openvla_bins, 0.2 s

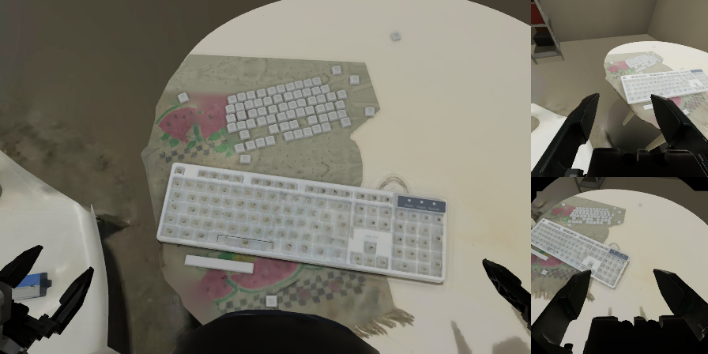R 295 88 514, -29 -45 85, 94 -30 16, 82. L -239 103 528, 39 -68 62, 92 33 -21, 67. Camera 699, 0 -38 -92

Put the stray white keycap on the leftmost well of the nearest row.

128 128 128 128 128 128 255 155 107 153 103 115 121 141
